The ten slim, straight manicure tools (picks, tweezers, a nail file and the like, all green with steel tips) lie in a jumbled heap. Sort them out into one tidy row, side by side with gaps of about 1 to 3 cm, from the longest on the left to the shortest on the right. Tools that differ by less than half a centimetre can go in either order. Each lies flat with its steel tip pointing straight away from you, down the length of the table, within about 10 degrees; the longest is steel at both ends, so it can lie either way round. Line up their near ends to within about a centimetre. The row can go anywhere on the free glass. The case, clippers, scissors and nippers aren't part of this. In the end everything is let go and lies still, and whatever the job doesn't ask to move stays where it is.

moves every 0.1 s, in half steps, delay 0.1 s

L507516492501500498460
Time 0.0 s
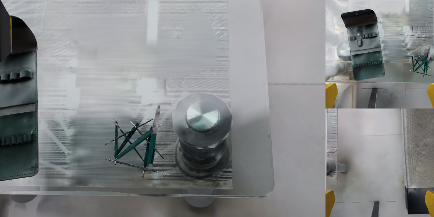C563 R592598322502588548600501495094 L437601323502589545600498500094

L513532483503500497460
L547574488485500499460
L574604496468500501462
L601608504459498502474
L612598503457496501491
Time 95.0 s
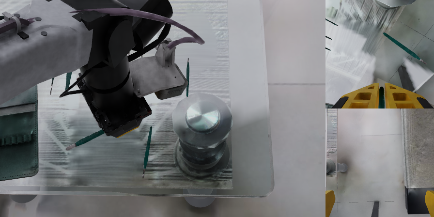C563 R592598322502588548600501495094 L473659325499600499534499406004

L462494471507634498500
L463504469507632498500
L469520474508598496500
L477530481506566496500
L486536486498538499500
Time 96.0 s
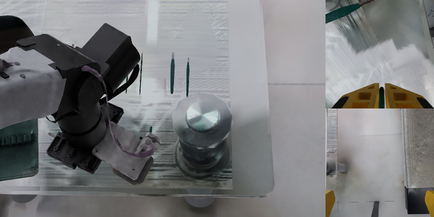C563 R592598322502588548600501495094 L464672318497600499457498410004

L512500490
L511498493
L509498493
L509498493
L509496493
L509496493
L511496493
L509496493
L509496493
L509496493
L509496493
L511496493
L508496495
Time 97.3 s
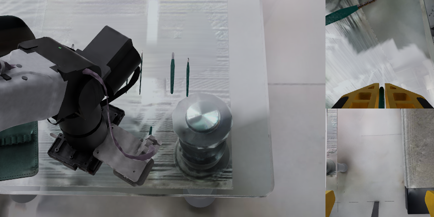C563 R592598322502588548600501495094 L464672318497600499456498410005

L506496496
L506496496
L506496496
L506496496
L506496496
L506496496
L506496496
L505496498
L503496499
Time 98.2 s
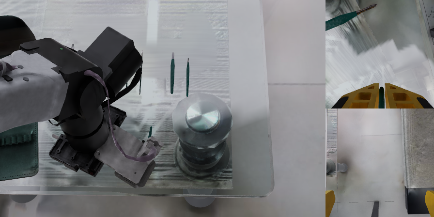C563 R592598322502588548600501495094 L465672317498600498455498411005

L502496501
hold
hold
L499496502
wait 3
L499496502
hold
L507452511508500496518
L513406522514500490518
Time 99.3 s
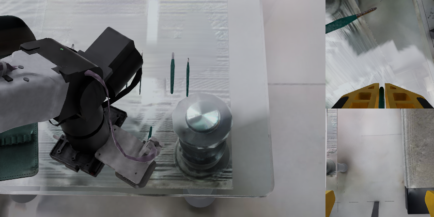C563 R592598322502588548600501495094 L465672316498600497455497411011

L509404533517458489511
L503424544515418489500
L489462528503380493500
L485480522498360493500
L490482522499350491500
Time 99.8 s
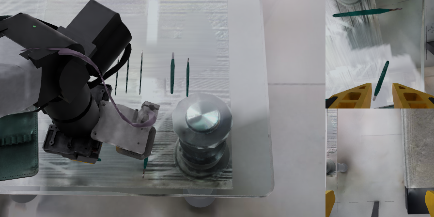C563 R592598322502588548600501495094 L464660319502600502497502400020

L493480523501344492500
L491480524501340492500
L493480525501340492500
L491484524501338492500
L489486524501338492500
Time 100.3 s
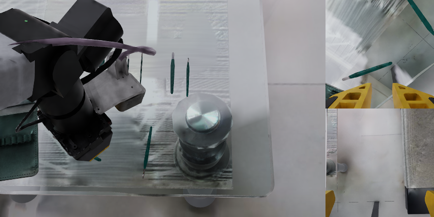C563 R592598322502588548600501495094 L462659319503600502578499438020

L488492521501338492500
L487498519500338494500
L484506513498338495500
L479516509497338497500
L478526507494340500500
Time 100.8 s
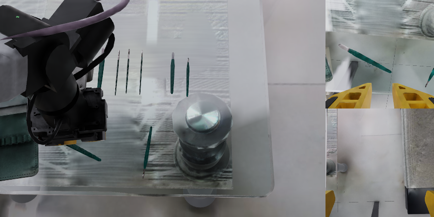C563 R592598322502588548600501495094 L460660320504600503596495528020

L476532506491342501500
L478544509492368504500
L476562506490394505500
L478562500491432507500
L482550497493458508500
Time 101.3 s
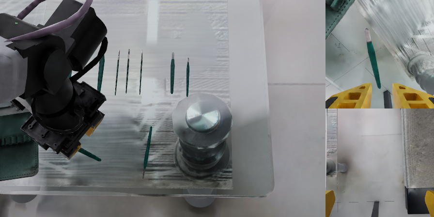C563 R592598322502588548600501495094 L458667321504600502553497585020

L487536500495476507500
L487532501496484505500
L494528498496492505500
L498526493495498507500
L500522496495498507500
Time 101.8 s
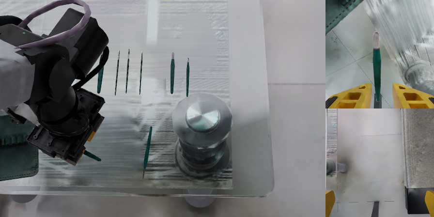C563 R592598322502588548600501495094 L458670321503600501546497589020

L497520497498498506500
L494518498498496506500
L494518498498496506500
L494516498498496506500
L494516498498496506500
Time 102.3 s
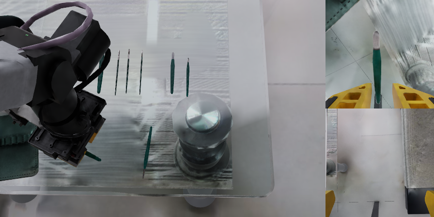C563 R592598322502588548600501495094 L459671320503600501546498589020

L494514498498496506500
L494514498498498506500
L494514498498498506500
L494514498498498506500
L494514500498498506500
L494514500498498506500
L494514500498498506500
L494512500498498506500
L494512500498498506500
L494512500498498506500
L494512500498498506500
L494512500498498506500
L496508500
L495504502
hold
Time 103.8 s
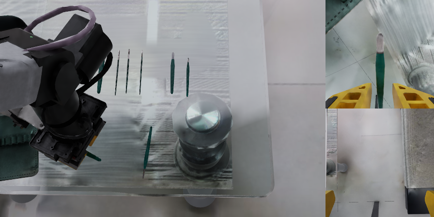C563 R592598322502588548600501495094 L458672320502600499546500589020

hold
hold
L499500502501498503495
L499498502500498500495
L499498502500500500492
L499498502500500500492
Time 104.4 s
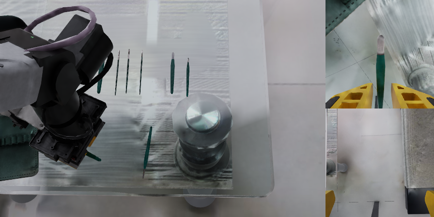C563 R592598322502588548600501495094 L458672320501600500545500589015

L499498502500500500493
L499498502500500500495
L499498502500500500495
L499498502500500500495
L506454513508500496495
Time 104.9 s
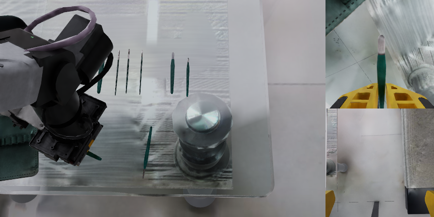C563 R592598322502588548600501495094 L458672320501600500545500589006

L512410524515500493495
L504400551513520494495
L497408578510540495506
L490438595505574498500
L486464599504600501500
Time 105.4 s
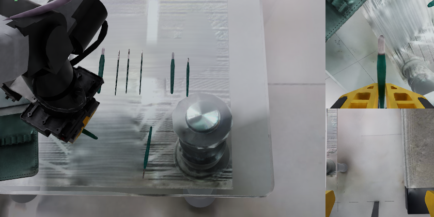C563 R592598322502588548600501495094 L458659328502600501557498582006

L489484603504620501500
L490488605504630500500
L490506607504628500500
L488520607504622500500
L492534585504590500500
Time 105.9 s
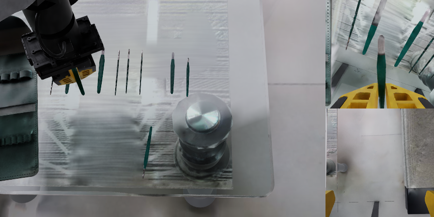C563 R592598322502588548600501495094 L456660349502600500597498525006

L495540564506558500500
L494540528503532499500
L493538506498518499500
L491526496497510501500
L490526492496506500500
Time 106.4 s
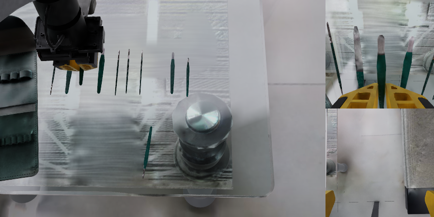C563 R592598322502588548600501495094 L455669355501600499600499501006

L500520494497506501500
L511516493498508499500
L511512493498506499500
L507510494
L507510494
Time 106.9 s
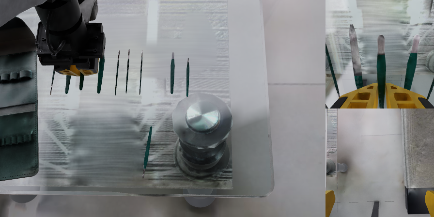C563 R592598322502588548600501495094 L456671354501600499600499500006

L504508495
L504508495
L504508495
L504508495
L504508495
L503508497
L503504497
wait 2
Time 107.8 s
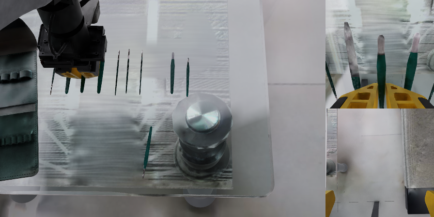C563 R592598322502588548600501495094 L456672354500600498600500499006

hold
L505448508508502496514
L508398518515502495514
L526388486513502494509
L544386461513504494500
L568408432513506494500
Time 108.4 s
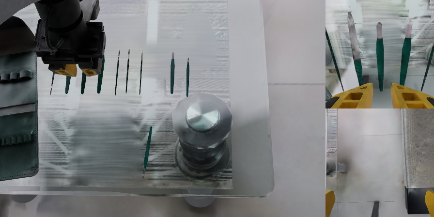C563 R592598322502588548600501495094 L458663350500600498600499495018

L579438414511506493500
L580468402507504494500
L581482404507502494500
L576496407507498494500
L573506412507496494500
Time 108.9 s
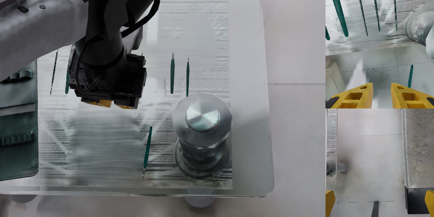C563 R592598322502588548600501495094 L476660329501600500599499484018

L549536433501492498500
L528560453495490502500
L508550478497488503500
L499538491497490503500
L499520497497492501500
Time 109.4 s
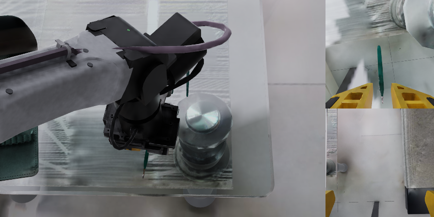C563 R592598322502588548600501495094 L483670319500600498599500485018

L502512501501494498500
L502510501
L499508497
hold
hold
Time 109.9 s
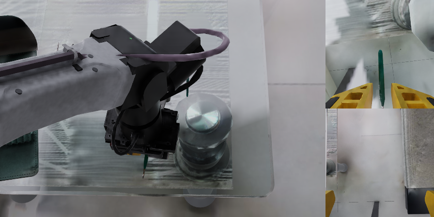C563 R592598322502588548600501495094 L483672319500600499599499485018

hold
hold
L500500500500496500495
L500498500500498500495
L500500500500498500492
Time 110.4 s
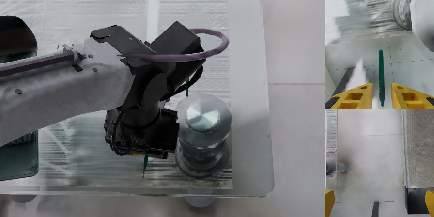C563 R592598322502588548600501495094 L483672319501600499599499487015

L500498500500498500494
L500498500500500500495
L500498500500500500495
L500498500500500500495
L500500500500500500495
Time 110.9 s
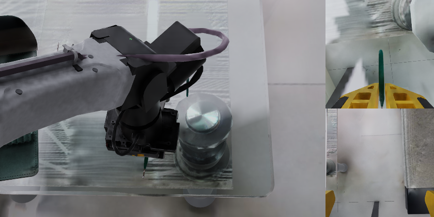C563 R592598322502588548600501495094 L483672319501600499599499487004

L507452509504500495500
L515404516511500489500
L503390531512528490506
L497386548518556485500
L488412543517592489500
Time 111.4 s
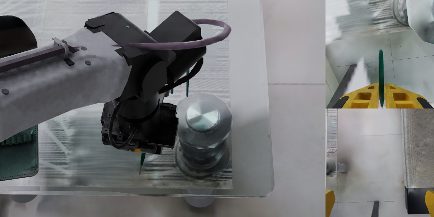C563 R592598322502588548600501495094 L483663320501600499598499478004

L480438537513614494500
L480452531511628498500
L482454530511636498500
L481460529511638498500
L478466526511640498500
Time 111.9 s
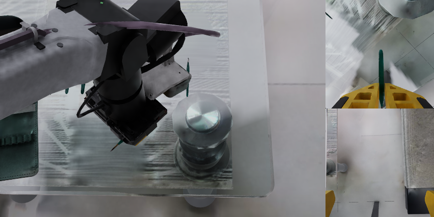C563 R592598322502588548600501495094 L477661324500600499559499419004

L476472525511640498500
L470480523509642499500
L468494522508638501500
L468504522506636500500
L470526519502608501500
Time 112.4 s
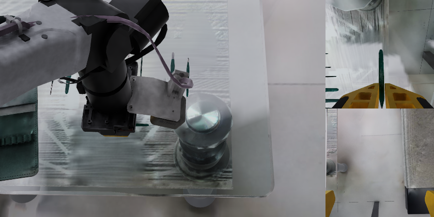C563 R592598322502588548600501495094 L473662327500600500480500402004

L471546515497582503500
L478546509497552503500
L484540503497530503500
L490520503499516502500
L493510506500508500500
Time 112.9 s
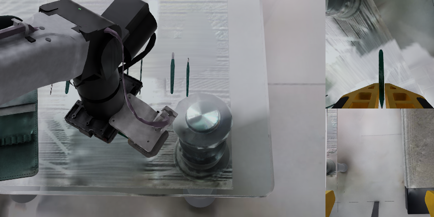C563 R592598322502588548600501495094 L470670328498600499448498414004

L500508500500508500500
L507508494500508500500
L506504496500508500500
L503502497
hold
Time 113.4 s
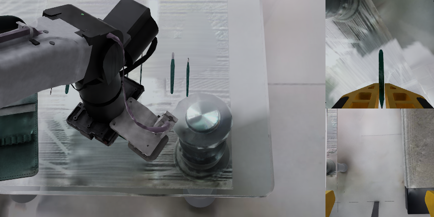C563 R592598322502588548600501495094 L470672328498600499447498415004

hold
hold
hold
L507450511506502496516
L514402520512502492516
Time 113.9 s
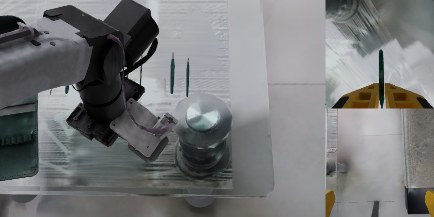C563 R592598322502588548600501495094 L470672328498600498446497416009

L517396523515462489510
L522404532520424486500
L515432518511386487500
L511454511504364489500
L509460510504350489500
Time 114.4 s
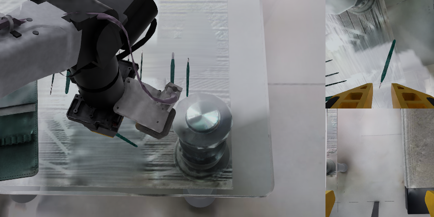C563 R592598322502588548600501495094 L471662329500600500484500401018

L512460513504344489500
L512460513504342489500
L511460515507340488500
L510466512504340489500
L508468512504340489500
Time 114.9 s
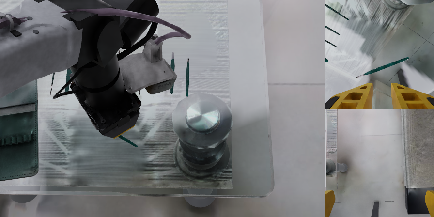C563 R592598322502588548600501495094 L471661328501600500570499428018

L509472510504340489500
L507478509504338491500
L505486504501338492500
L502496501500338494500
L501506498498340495500
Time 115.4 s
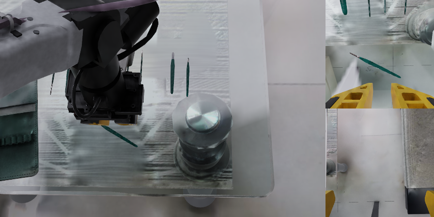C563 R592598322502588548600501495094 L472662328502600501599498516018

L500516494496342499500
L500532494496368500500
L500548494495394502500
L496548492495430502500
L496536494495458502500
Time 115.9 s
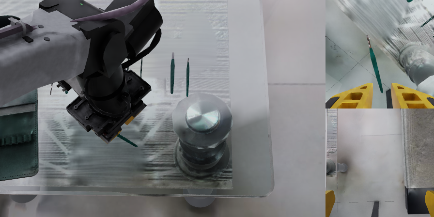C563 R592598322502588548600501495094 L473669327501600500562499578018

L497520497497476501500
L500514500500486500500
L498510499500492500500
L498510499498494499500
L498506499
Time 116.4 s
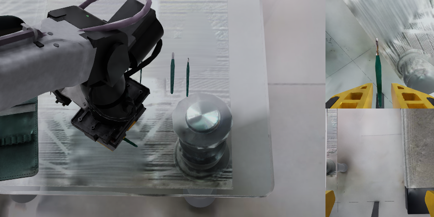C563 R592598322502588548600501495094 L473672327501600500556499583018

L498504499
hold
hold
hold
hold
L498502499
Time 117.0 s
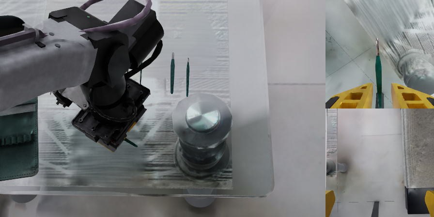C563 R592598322502588548600501495094 L473672326501600500555500584018

L498504499
hold
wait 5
L500500500500500500495
L500498500500500500495
L500498500499500502492
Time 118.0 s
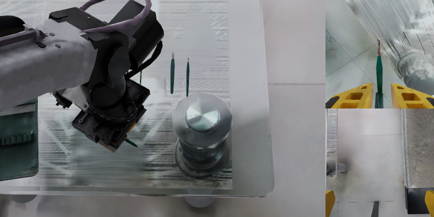C563 R592598322502588548600501495094 L473672326501600500554499584015

L499498497499500502493
L499498497499500502495
L498498499499500502495
L496498499499500502495
hold
